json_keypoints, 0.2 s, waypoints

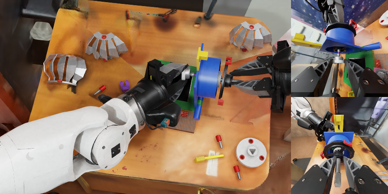R 445 -178 170, 19 83 -53, 97 -23 0, 21. L 469 -65 157, 63 -68 -38, -52 0 -85, 32. Camera 95 19 924, 39 -1 -92, -2 -100 0
{"right": {"points": [421.5, -277.3, 233.4, 424.8, -173.4, 170.1, 464.5, -182.6, 170.2]}, "left": {"points": [393.1, 16.1, 202.9, 455.3, -65.0, 134.8, 482.4, -64.9, 179.5]}}

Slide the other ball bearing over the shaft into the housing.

{"right": {"points": [421.4, -277.1, 233.5, 425.1, -173.2, 170.2, 464.3, -182.4, 170.3]}, "left": {"points": [391.2, 16.3, 203.9, 454.8, -65.8, 140.1, 476.8, -65.9, 176.3]}}
